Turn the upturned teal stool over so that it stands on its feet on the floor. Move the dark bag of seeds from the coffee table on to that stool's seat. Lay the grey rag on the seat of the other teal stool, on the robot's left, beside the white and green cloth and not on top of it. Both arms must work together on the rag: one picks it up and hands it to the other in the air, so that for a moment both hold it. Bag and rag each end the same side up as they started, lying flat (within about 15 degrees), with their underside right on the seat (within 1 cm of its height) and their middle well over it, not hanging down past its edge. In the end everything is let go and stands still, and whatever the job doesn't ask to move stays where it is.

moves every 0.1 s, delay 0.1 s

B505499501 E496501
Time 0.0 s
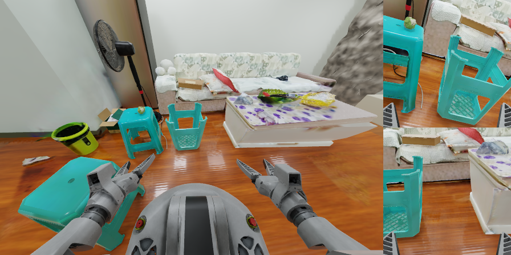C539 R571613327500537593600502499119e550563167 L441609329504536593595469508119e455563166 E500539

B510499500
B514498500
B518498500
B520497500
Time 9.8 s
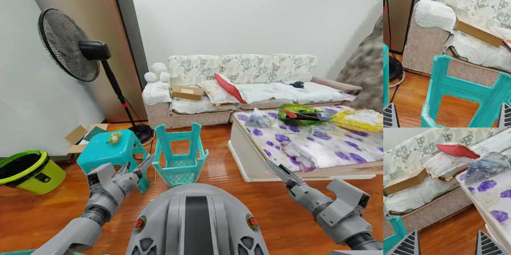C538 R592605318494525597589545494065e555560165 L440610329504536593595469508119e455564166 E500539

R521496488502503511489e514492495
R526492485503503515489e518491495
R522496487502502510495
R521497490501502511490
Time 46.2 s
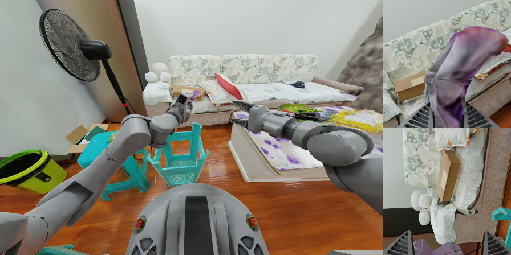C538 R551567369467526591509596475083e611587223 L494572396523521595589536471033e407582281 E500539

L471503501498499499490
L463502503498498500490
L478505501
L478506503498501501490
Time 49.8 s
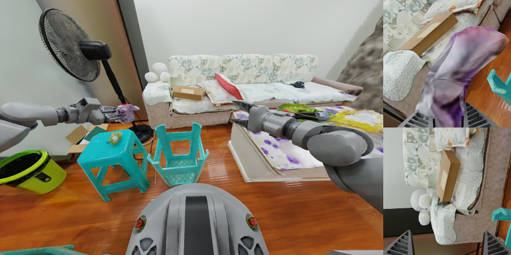C538 R552567369467526591509596475083e613586222 L393587395536546581558557442033e377548240 E500539

L471506488502503508490
L465507486502503509490
L478509490500502505490
L479510488501501506490
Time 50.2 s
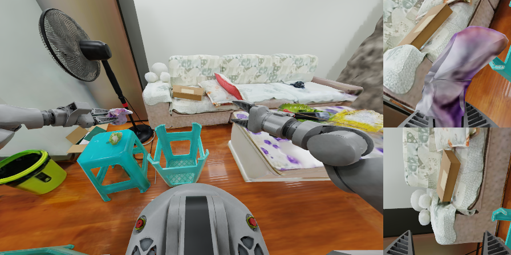C538 R552567369467526591509596475083e613586222 L383589391535548580549564440033e377549238 E500539

L474511484503502510490
L471516480503502511490
L472519478503502511490
L473519477504502512490
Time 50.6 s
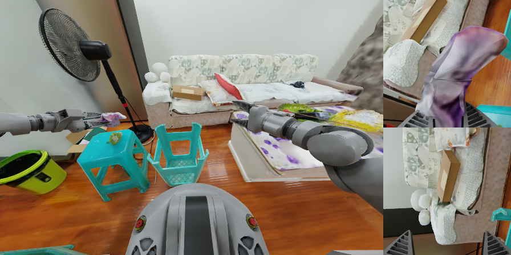C538 R552567369467526591509596475083e613586222 L373592385530549582538572442033e377551235 E500539

L475519477504501512490
L475519476504501512490
L475520476504501512490
L475519477505501511490
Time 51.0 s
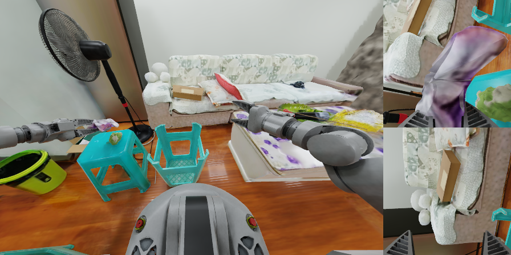C538 R552567369467526591509596475083e613586222 L363597376523549584523582447033e379554228 E500539

L475518476505501511490
L476517477504501511490
L480515480503501509490
L487511486502501506490
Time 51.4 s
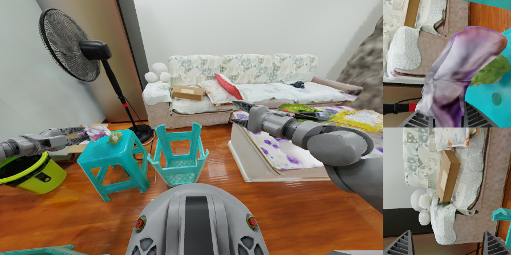C538 R552567369467526591509596475083e613586222 L352603367516546587506588452033e380557223 E500539

L489509489502500505490
L489508490502500505490
L490508490502500504490
L492506491501501503490
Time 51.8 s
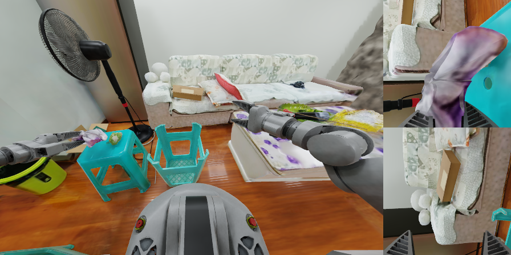C538 R552567369467526591509596475083e613586222 L349606364514545588500589455033e381558221 E500539

L493505493501500503490
L494504495
L496504495501500501490
L496503495501501502490
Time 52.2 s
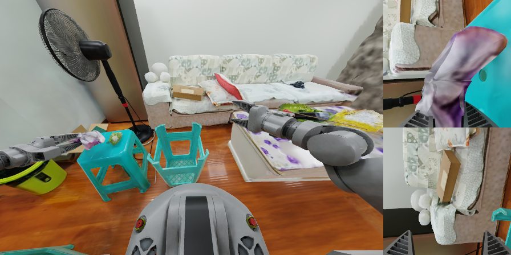C538 R552567369467526591509596475083e613586222 L347607362512544589497590456033e381558220 E500539

L495504495
L495503496501500502490
L496501497
L498500498
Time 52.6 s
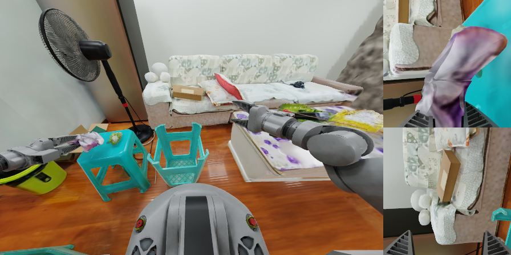C538 R552567369467526591509596475083e613586222 L345608361512544589494590457033e381559220 E500539

hold
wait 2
L499508500
L498516501
L498526502
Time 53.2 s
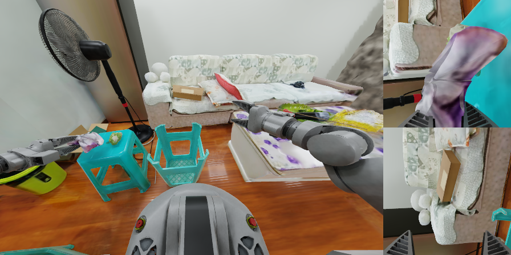C538 R552567369467526591509596475083e613586222 L345610360512543589494590457033e381559220 E500539

L497528504
L497518503
L496512505
L496515506
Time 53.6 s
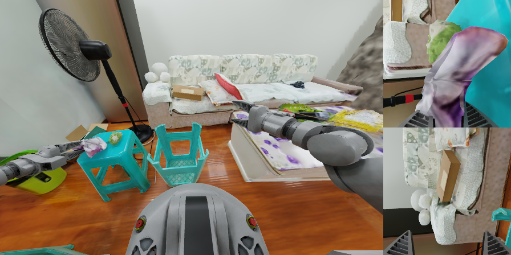C538 R552567369467526591509596475083e613586222 L344621361512544589494590457033e381561225 E500539

L495514505
L494508506
L495507506
L495505506
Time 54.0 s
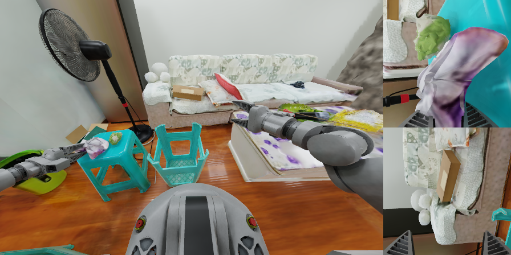C538 R552567369467526591509596475083e613586222 L342626363512544589494590457033e381561230 E500539

L496503505
L496502505
L498501503
L497501503
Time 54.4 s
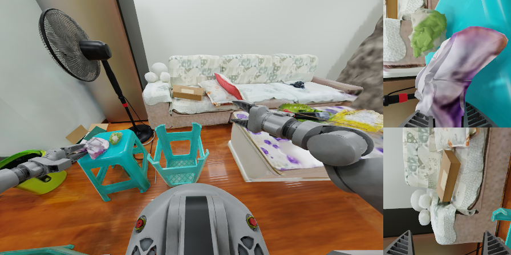C538 R552567369467526591509596475083e613586222 L341628364512543589494590457033e380560234 E500539

L497503503
L497503503
L498501503
hold
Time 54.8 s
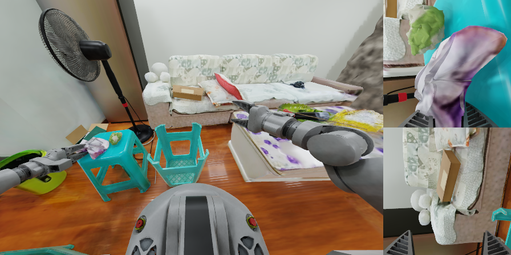C538 R552567369467526591509596475083e613586222 L340630365512543589494590457033e380560236 E500539

hold
hold
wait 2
L500498500500500500507
L500497500
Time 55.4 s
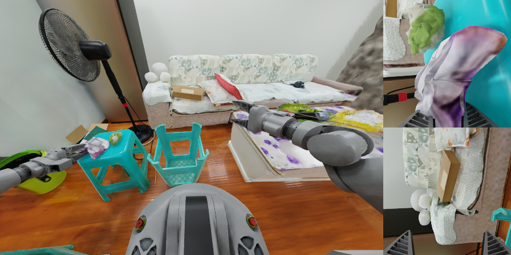C538 R552567369467526591509596475083e613586222 L340630365511543589494590457033e380560237 E500539

L500495500500500500525
L500494500500500500525
L499495491500500500515
L498496482
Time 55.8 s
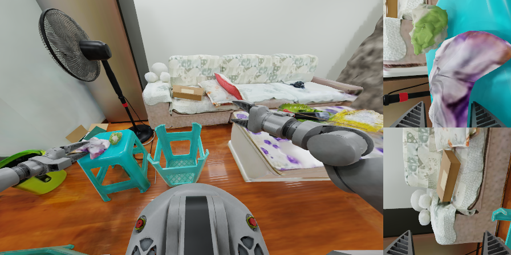C538 R552567369467526591509596475083e613586222 L339627365511543590494590457054e380559235 E500539

L497503470
L498507463
L498507466
L499504468
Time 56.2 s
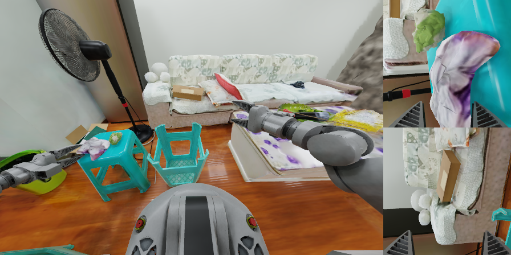C538 R552567369467526591509596475083e613586222 L338626355511542590494591458056e380558228 E500539

L498498471e499488480
L499498474e499487483
L498498478
L498498486
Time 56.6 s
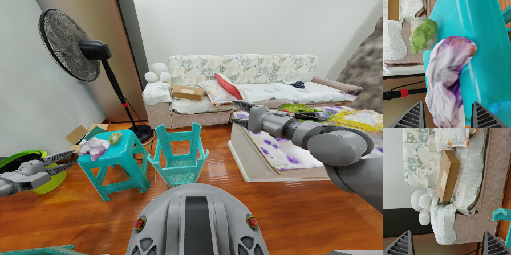C538 R552567369467526591509596475083e613586222 L337625345512543590494590457056e380555221 E500539

L499493485
L499485481
L500491486
L502501492e499492496
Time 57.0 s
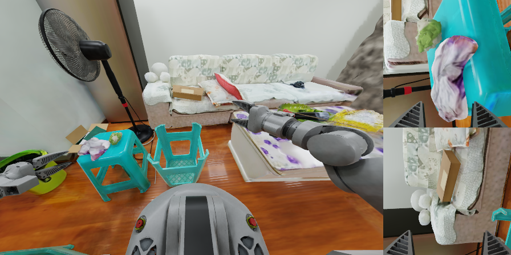C538 R552567369467526591509596475083e613586222 L336620339511543590494590458056e380553217 E500539

L501502498e499493499
hold
hold
hold
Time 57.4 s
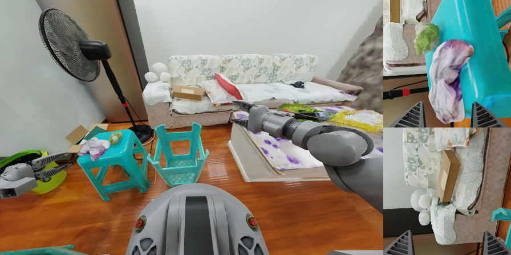C538 R552567369467526591509596475083e613586222 L337621338512543589494590457056e380551216 E500539

hold
hold
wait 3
L504497498501499499500
L507495495502497498500
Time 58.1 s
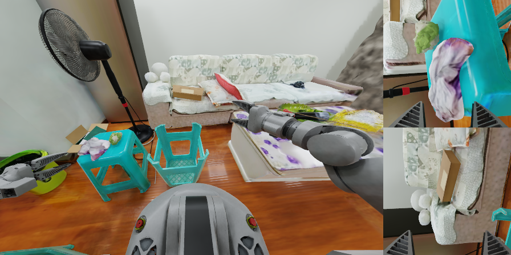C538 R552567369467526591509596475083e613586222 L336620338511543590494590457056e380551214 E500539

L514492488503495496500
L519490483504493494500
L526487477506490492500
L530483473508488490500
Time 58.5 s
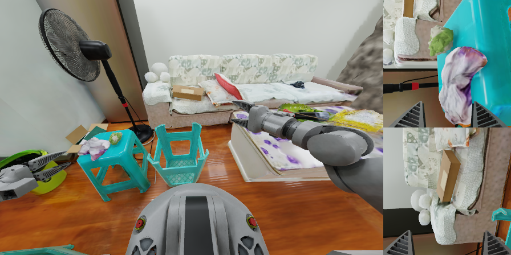C538 R552567369467526591509596475083e613586222 L343614334506535593505593464056e389556198 E500539

L531483474507488490500
L529485478505489491500
L522488485504492493500
L525490493502494493500
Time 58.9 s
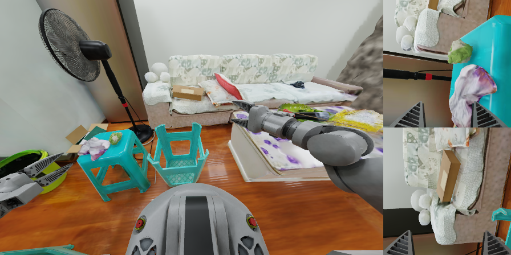C538 R552567369467526591509596475083e613586222 L353607327497527596520594474056e403560182 E500539

L531491500499494491500e522494479
L526492501499496493500e515493485
L524496507496498495500
L527498515494499494500
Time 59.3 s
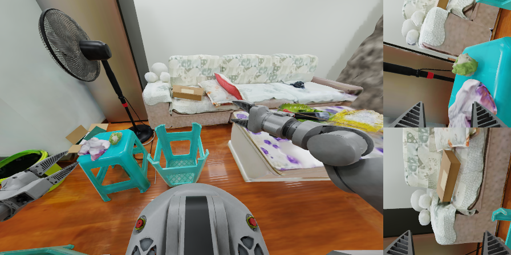C538 R552567369467526591509596475083e613586222 L363604327493528596531592475056e410559175 E500539

L530496518494500493500
L529497520493501494500
L530498523492502494500
L532497525492502494500
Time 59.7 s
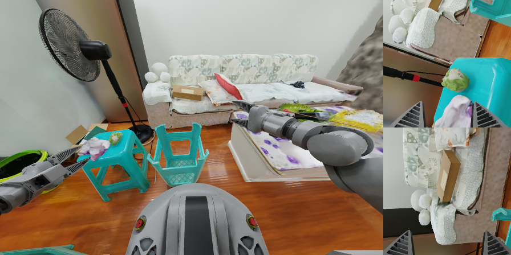C538 R552567369467526591509596475083e613586222 L374604334496538592539586466056e409558176 E500539

L521496518496502496500
L521495518496502496500
L525497521494501495500
L532495526493502494500
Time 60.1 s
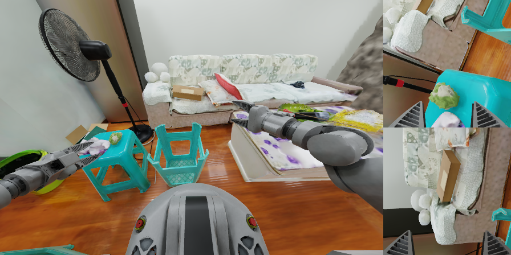C538 R552567369467526591509596475083e613586222 L383604341500547588545579458056e402558181 E500539

L521495519496502496500
L520494519496502496500
L526496522494502495500
L531494527493502494500
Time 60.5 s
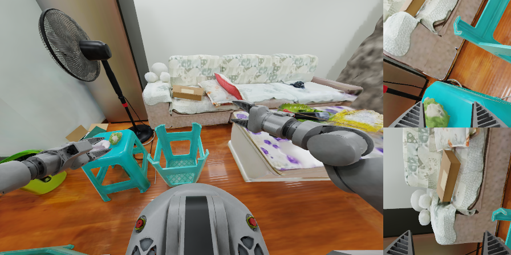C538 R552567369467526591509596475083e613586222 L392604348506554584550571451056e395559190 E500539

L521493519496502497500
L520492519496502497500
L526496522494502495500
L529493527493502494500
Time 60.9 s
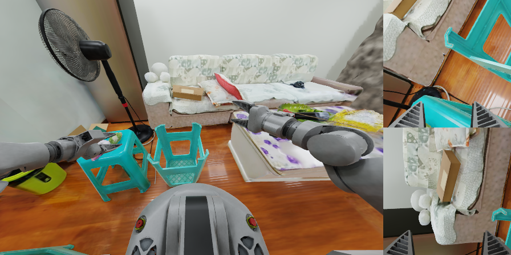C538 R551567369467526591509596475083e613586222 L402604356512561578554562443056e387558203 E500539

L517492519496501497500
L516491520496501497500
L523496522494501495500
L526491527494501495500
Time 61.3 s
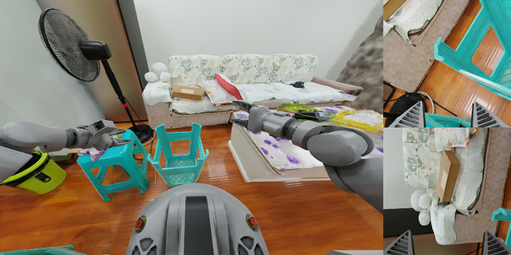C538 R551567369467526591509597475083e613586222 L412604363518567572557552437056e381556218 E500539

L514489521497500497500
L515489519497501498500
L525497518495502497500
L525494521495503498500
